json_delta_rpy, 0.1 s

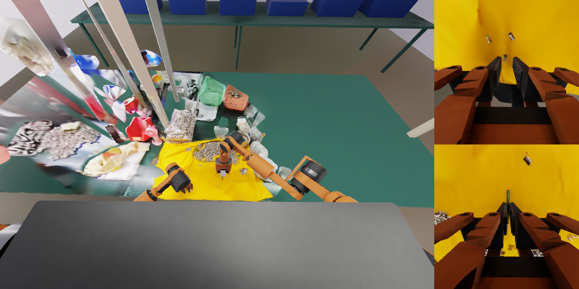R 388 -34 17, 0 0 -100, 1 100 0, 4. L 290 174 15, 0 -1 -100, 18 -98 1, 20. Base. Camera 60 -1 878, 54 0 -84, 0 -100 0

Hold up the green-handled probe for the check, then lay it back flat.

{"right": {"position": {"x": -1.6, "y": -0.1, "z": 5.4}, "grip": 0.00}, "left": {"position": {"x": 0.4, "y": 0.9, "z": -0.8}, "grip": 0.30}, "base": {"forward": 0.0, "left": 0.0, "turn_left": -0.1}}
